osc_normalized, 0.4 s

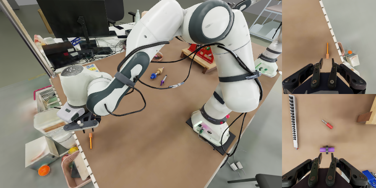R 675 -338 104, 24 -1 -97, 3 100 0, 38. L 347 1111 69, -8 16 -98, 36 92 12, 38. Camera 4 1086 669, 47 -45 -76, -62 -78 7

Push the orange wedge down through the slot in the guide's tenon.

[0.001, -0.002, -0.001, 0.000, 0.000, 0.000, 0.14, 0.000, 0.000, 0.000, 0.000, 0.000, 0.000, 0.14]
